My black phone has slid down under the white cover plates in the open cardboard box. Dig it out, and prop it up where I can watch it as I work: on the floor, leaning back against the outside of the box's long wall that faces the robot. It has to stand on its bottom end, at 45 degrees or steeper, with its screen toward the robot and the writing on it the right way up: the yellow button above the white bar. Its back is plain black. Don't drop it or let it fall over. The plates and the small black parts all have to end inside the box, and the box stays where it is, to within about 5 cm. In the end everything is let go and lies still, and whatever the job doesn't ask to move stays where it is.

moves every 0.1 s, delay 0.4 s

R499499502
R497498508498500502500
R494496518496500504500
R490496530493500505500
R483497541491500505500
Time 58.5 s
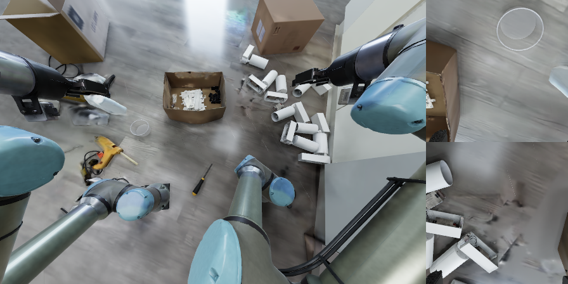C573 R586584333495587548400499491087 L406588318495588546400499490088

R475501551489500505500
R465506560488500505500
R453515567486500504500
R439524572486500503500
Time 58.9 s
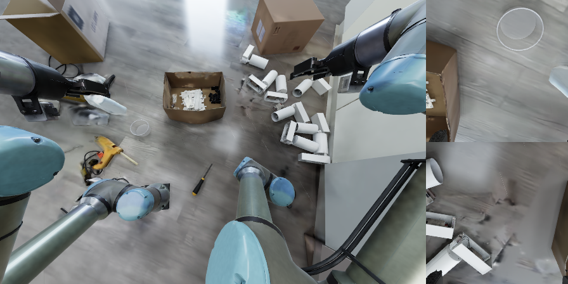C573 R583583340491590543401494491087 L406588318495588546400499490088

R424534572485501501500
R410544569486501498500
R398553561487501496500
R391560549489500495500
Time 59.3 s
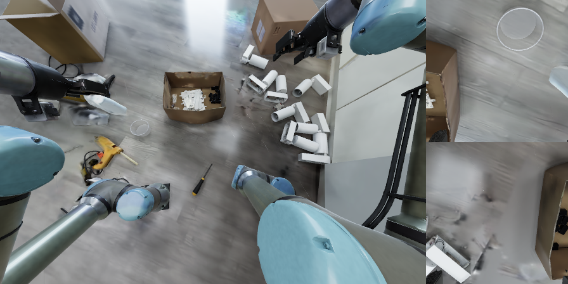C573 R569586362485595528401487493087 L406588318495588546400499490088

R389564536490500494500
R393564523492500493500
R402561512494500493500
R417553504496500494500
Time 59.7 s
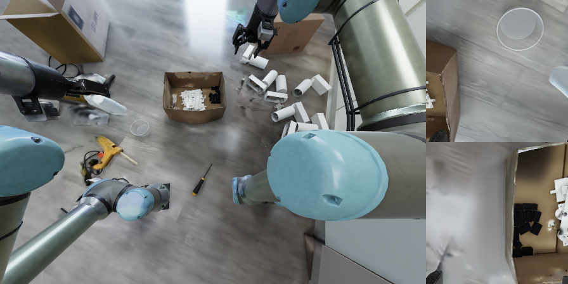C573 R535602386488599511401489496087 L406588318495588546400499490088

R436542500497500495500
R460526498498500497500
R483512498
R496503499
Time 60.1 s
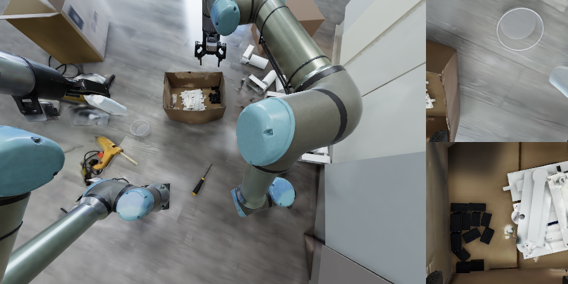C573 R497625394497600502400497497087 L406588318495588546400499490088

hold
hold
hold
R493512500500497500500
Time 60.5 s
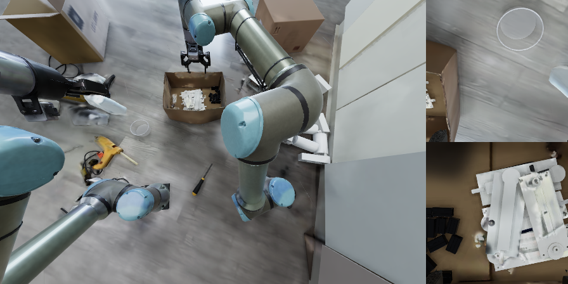C573 R484634393500600500400500497087 L406588318495588546400499490088

R476541499500491500500
R457577494500483500500
R446598486500479500500
R450596481500479500500
R466569483500485500500
R485533491500493500500
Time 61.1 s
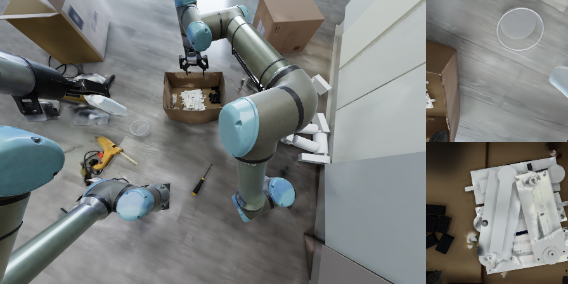C573 R479643393500600500400500490087 L406588318495588546400499490088

R496508497
hold
hold
hold
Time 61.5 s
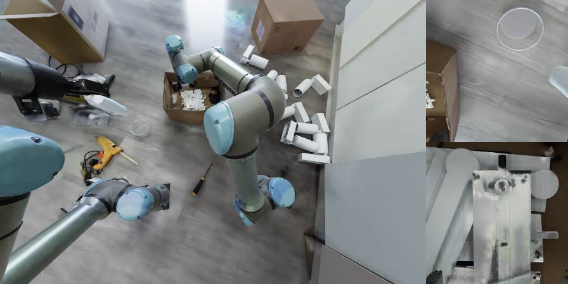C573 R463673388500600500405500468087 L406588318495588546400499490088

hold
R501504500500500500475
R501508501500500500475
R502511501500500500475
R502512501500500500492
R502512501
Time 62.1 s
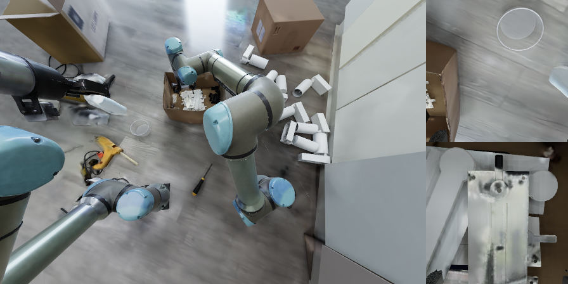C573 R462674387500600500405500468087 L406588318495588546400499490088

R502512501
R502511501
R502510501
R501510501
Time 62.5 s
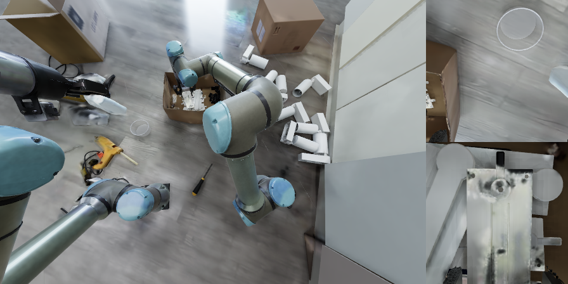C573 R463677387500600500405500467062 L406588318495588546400499490088

R501511501
R501507500500500500460
R501503500500500500460
R501500500500500500460
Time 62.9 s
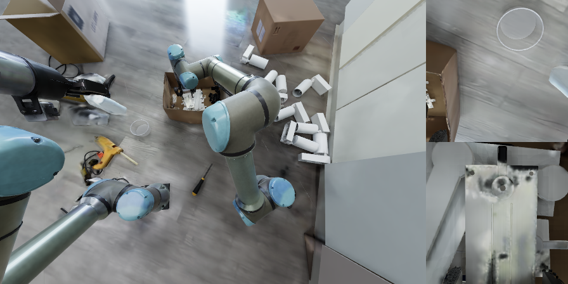C573 R463681387500600500405500467062 L406588318495588546400499490088

R501498500500500500460
R501498500500500500460
R501498500500500500460
hold
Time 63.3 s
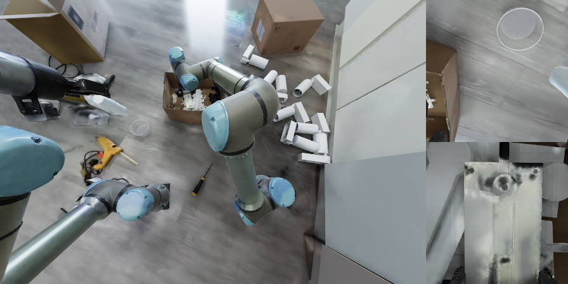C573 R463683387500600500405500467054 L406588318495588546400499490088

R501498501
R501498501
hold
R500493501
R500489500
R500485500
R500485500
R500484501
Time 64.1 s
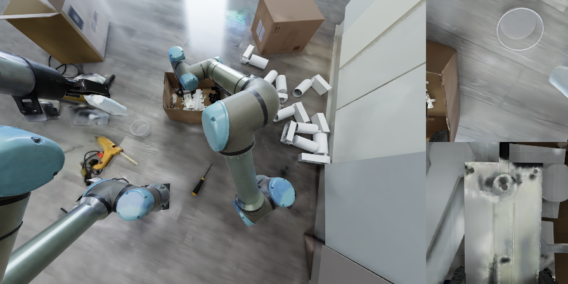C573 R463683387500600500406500467054 L406588318495588546400499490088

R500485501
R500485501
R500485500
R500490500
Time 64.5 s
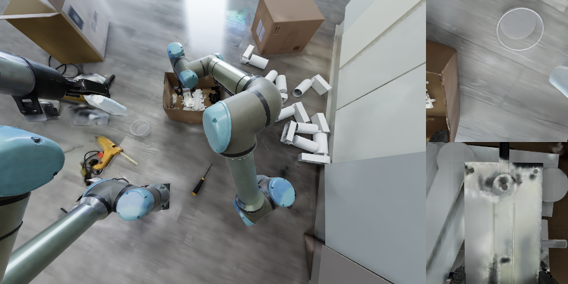C573 R463678387500600500406500467054 L406588318495588546400499490088

R500495500
hold
hold
R524506510500505500490
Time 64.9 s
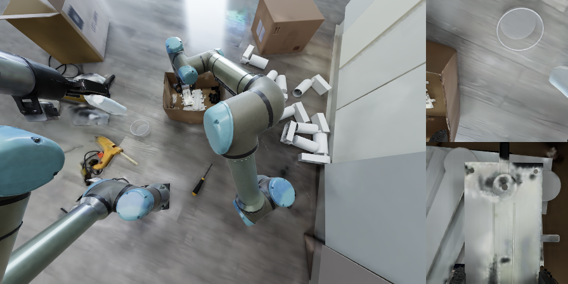C573 R463673387500600500406500467054 L406588318495588546400499490088

R580520526500516500490
R630532533500526500490
R597523521500519500490
R565514509500513500490
R524505502500505500490
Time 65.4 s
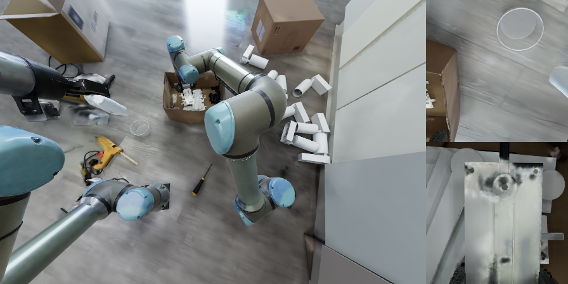C573 R469673390500600500404500471054 L406588318495588546400499490088

R519505501500504500490
hold
hold
hold
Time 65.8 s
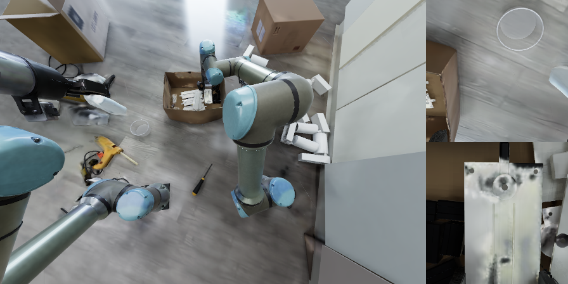C573 R501681397500600500400500493054 L406588318495588546400499490088

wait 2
R500503500
R500505500
R500505500
R500504499499500500514
R500502500499500500513
R500502500499500500513
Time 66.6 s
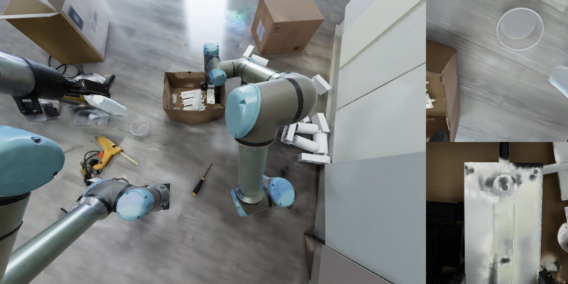C573 R503682398500600500400500495054 L406588318495588546400499490088

R500501500500500500509
hold
hold
hold
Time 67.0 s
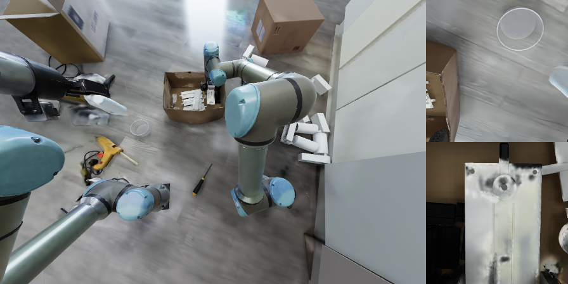C573 R503683397500600500400500495063 L406588318495588546400499490088

hold
hold
hold
hold
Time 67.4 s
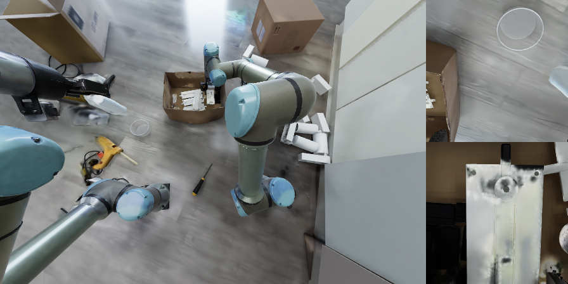C573 R503683397500600500400500495067 L406588318495588546400499490088

R500496501
R500493501
R500490500
R500489500
R500488500
R500488501
R500492500
R500496500
hold
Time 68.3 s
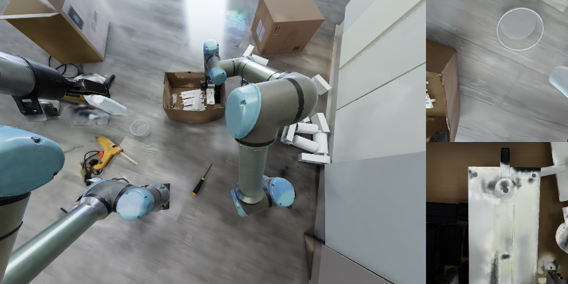C573 R503680397500600499400500495067 L406588318495588546400499490088

hold
hold
R485497493500502500500
R453492476500507500500
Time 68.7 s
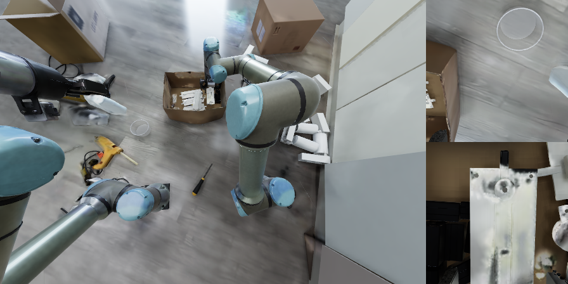C573 R503678397500600500400500495067 L406588318495588546400499490088

R426487460500511500500
R432487461500510500500
R465492479500505500500
R490497494
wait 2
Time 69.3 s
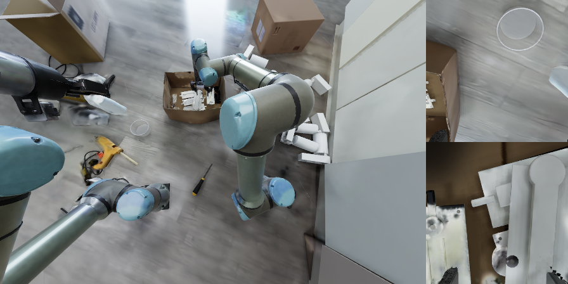C573 R486675388500600500400500504067 L406588318495588546400499490088

hold
R500503500500500500465
R500507500500500500465
R500511500500500500466
R500513499500500500482
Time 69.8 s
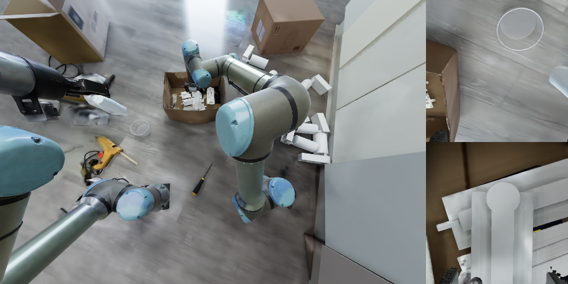C573 R481673384500600500400500507067 L406588318495588546400499490088

R500513499
R500512499
R500512499
R500512499
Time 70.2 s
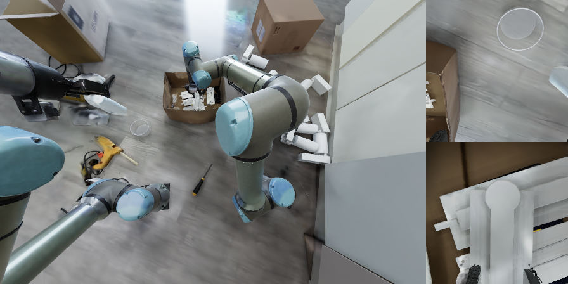C573 R481675385500600500400500507033 L406588318495588546400499490088

R500512499
R500511499
R500508499
R500506499499500499467
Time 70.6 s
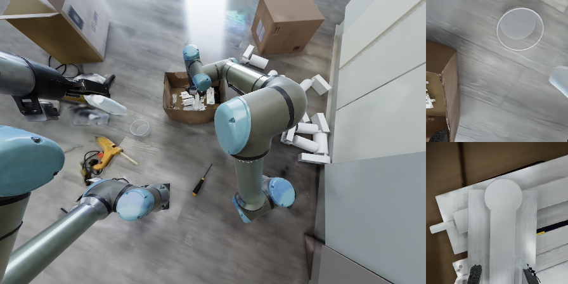C573 R481679385500600500400500507032 L406588318495588546400499490088

R500504499499500499467
R500503499500500500468
R500502499500500500479
R500502499500500500479
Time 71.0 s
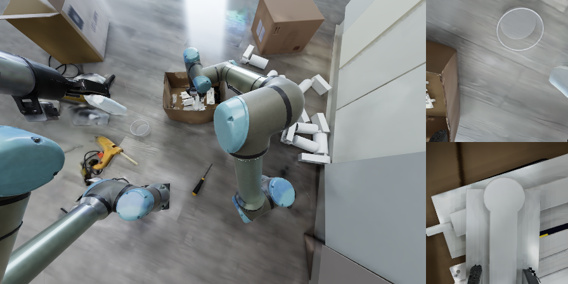C573 R481681385500600500400500507032 L406588318495588546400499490088

R501501499499500500479
hold
hold
hold
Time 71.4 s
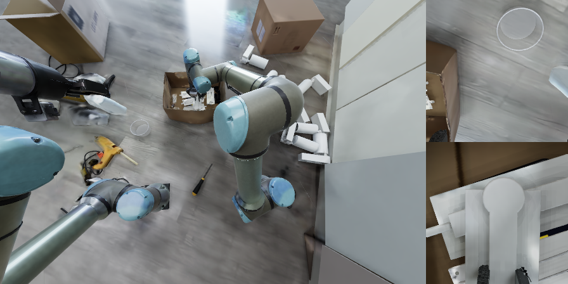C573 R481682384500600500400500507021 L406588318495588546400499490088

hold
R500497500
R500493500
R500490500
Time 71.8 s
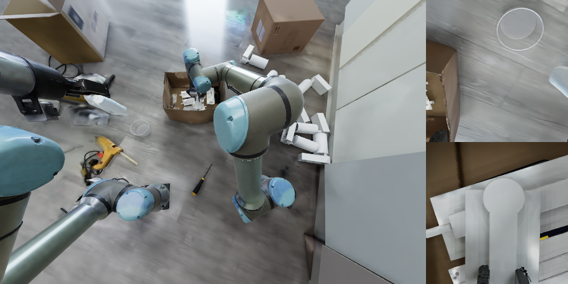C573 R481682384500600500400500506021 L406588318495588546400499490088

R500487501
R500486502
R499485502
R499489502
R499493501
R499497501
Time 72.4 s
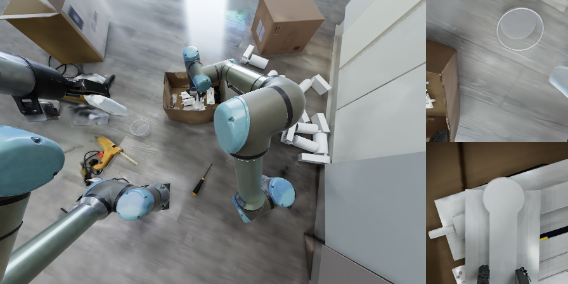C573 R481680384500600499400500507021 L406588318495588546400499490088

R499497501
R499497501
R500497501
R500497501
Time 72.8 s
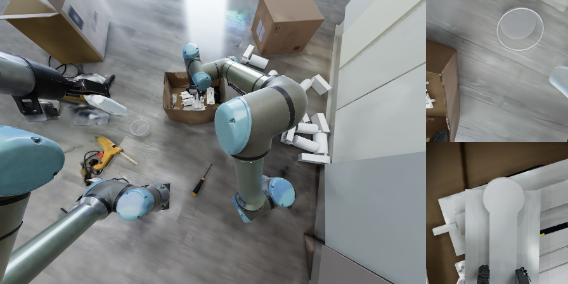C573 R481677384500600499400500507021 L406588318495588546400499490088

hold
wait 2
R514501506500498500490
R545502517500493500490
R573504525500489500490
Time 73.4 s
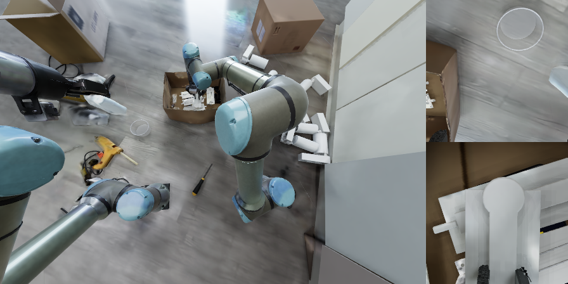C573 R481676384500600499400500507021 L406588318495588546400499490088

R569504521500490500490
R537502510500495500490
R510501503
hold
hold
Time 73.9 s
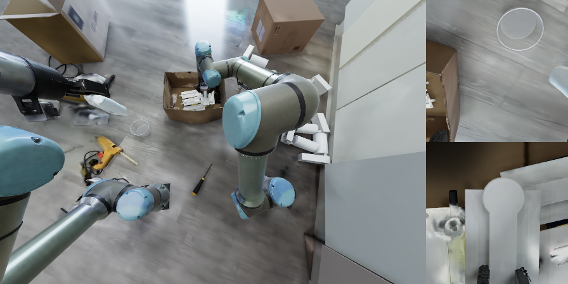C573 R498677390500600499400500498021 L406588318495588546400499490088

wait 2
R500503499
R500505499
R500505500
R500504500500500500515
R500502500500500500515
R500501500500500500515
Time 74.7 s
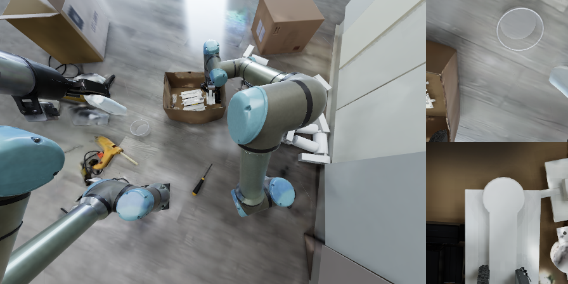C573 R503678392500600500400500495021 L406588318495588546400499490088

R500501499500500500509
hold
hold
hold
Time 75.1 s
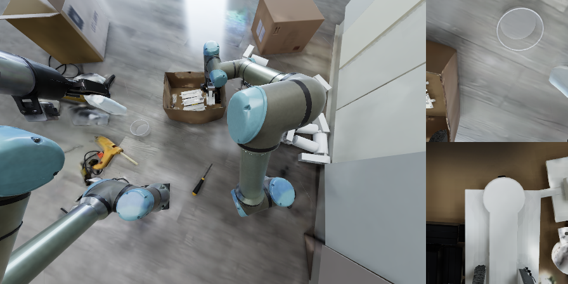C573 R503679392500600500400500495031 L406588318495588546400499490088

hold
hold
hold
hold
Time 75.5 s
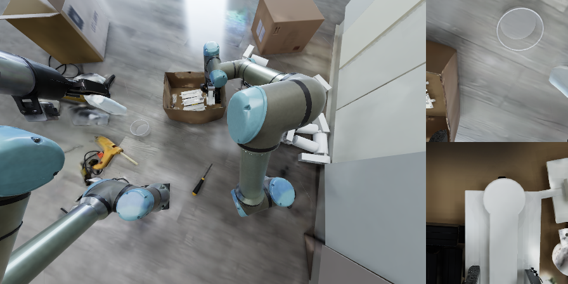C573 R504679392500600500400500495035 L406588318495588546400499490088

R500495500
R500490500
R500485500
R500484501
R500489501
R500495501
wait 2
R499499500
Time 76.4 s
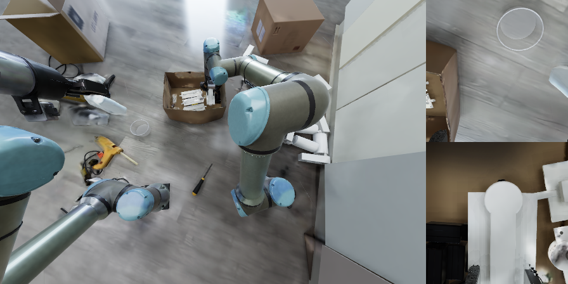C573 R504675392500600500400500495035 L406588318495588546400499490088

R497499499500503500500
R495500497500507500500
R492501495500511500500
R489502492500513500500
R487502491500516500500
R485502489500519500500
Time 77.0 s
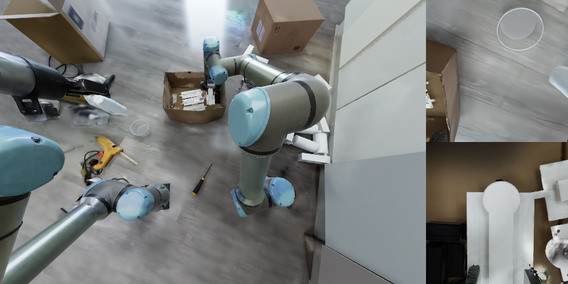C573 R503674392500600500400500497035 L406588318495588546400499490088

R484502488500521500500
R482503487500523500500
R482503486500524500500
R481503485500526500500
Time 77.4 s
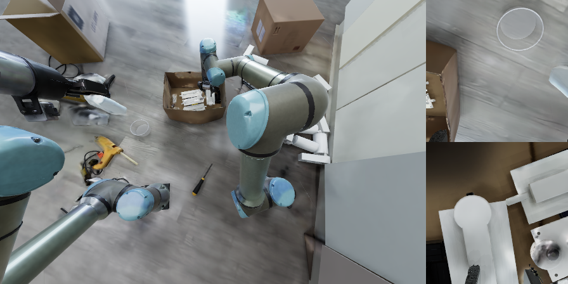C573 R499674389500600500401500515035 L406588318495588546400499490088

R481503484500526500500
R481503485500527500500
R482503484499526500500
R482503484499526500500
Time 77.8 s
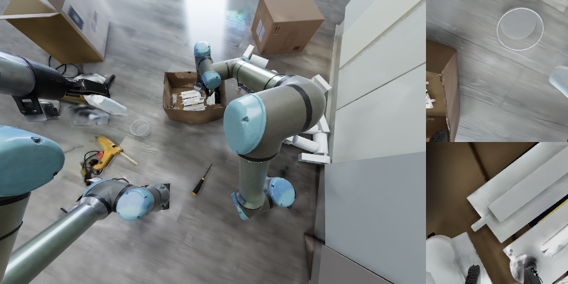C573 R493675385500600500410500543035 L406588318495588546400499490088

R482503484499525500500
R483503484500524500500
R485503485500523500500
R486503486500521500500
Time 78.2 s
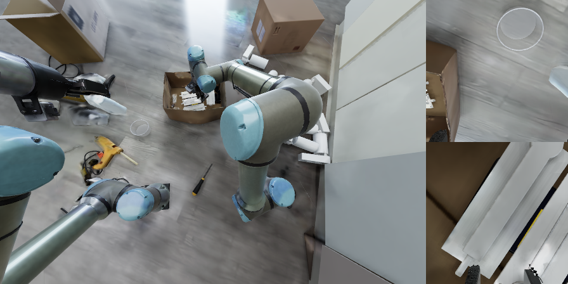C573 R486676379500600500430500571035 L406588318495588546400499490088

R488502488500519500500
R489502489500516500500
R492501491500513500500
R493501493500509500500
